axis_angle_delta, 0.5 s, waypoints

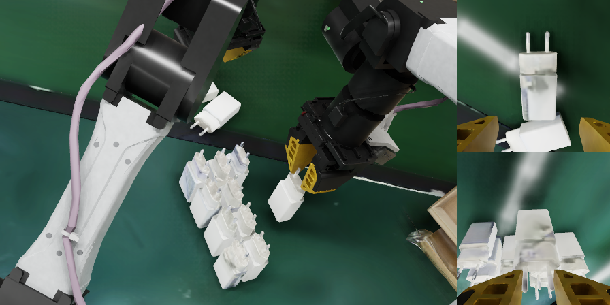R 246 -76 125, -15 15 -98, -88 -46 7, 21. L 456 55 72, 8 5 -100, 56 -83 0, 58. Camera -173 159 704, 58 -18 -79, 6 -96 27

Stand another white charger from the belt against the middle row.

right position: 0.1 0.0 0.0; rotation: -0.45 0.82 -0.35 0.4; gripper: 0.0
left position: 0.6 0.3 -0.4; rotation: 0.52 -0.57 0.64 1.5
